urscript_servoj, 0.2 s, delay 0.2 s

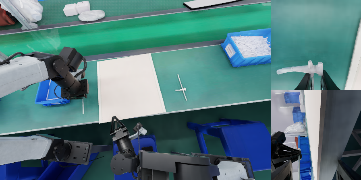R joints 92 138 47 74 62 105, 137 115 8, 87 48 -14, -12 -6 -99, 55. L joints -9 86 50 -55 -1 -25, 231 277 46, -1 2 -100, 27 -96 -2, 14. Camera 49 -4 556, 41 8 -91, 9 -100 -5
servoj([1.6016, 2.4036, 0.8228, 1.2879, 1.0763, 1.8342]) # right
rq_move(113) # right
servoj([-0.1539, 1.5039, 0.8812, -0.9622, -0.0192, -0.4290]) # left
rq_move(219) # left

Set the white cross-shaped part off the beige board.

servoj([1.5892, 2.4050, 0.8280, 1.2985, 1.0728, 1.8274]) # right
servoj([-0.1264, 1.5118, 0.8226, -0.8517, 0.0008, -0.3359]) # left
rq_move(255) # left
